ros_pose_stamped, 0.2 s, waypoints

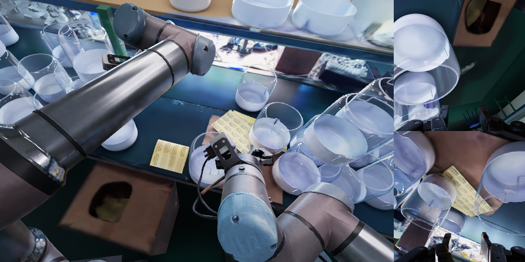R 299 -177 302, 71 -34 -62, 15 93 -34, 45. L 515 234 301, -16 76 -63, -94 8 33, 45. Camera 72 5 757, 55 -10 -83, -10 -99 5
right_pose: {position: {x: 0.2985, y: -0.1774, z: 0.3016}, orientation: {x: 0.000, y: 0.901, z: -0.186, w: 0.392}}
right_gripper: {position: 0.0447}
left_pose: {position: {x: 0.5150, y: 0.2341, z: 0.3015}, orientation: {x: -0.558, y: 0.710, z: 0.385, w: 0.191}}
left_gripper: {position: 0.0450}

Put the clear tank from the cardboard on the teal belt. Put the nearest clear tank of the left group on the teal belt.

right_pose: {position: {x: 0.2875, y: -0.1481, z: 0.2756}, orientation: {x: -0.008, y: 0.883, z: -0.215, w: 0.417}}
right_gripper: {position: 0.0448}
left_pose: {position: {x: 0.5391, y: 0.2136, z: 0.2715}, orientation: {x: -0.629, y: 0.617, z: 0.454, w: 0.133}}
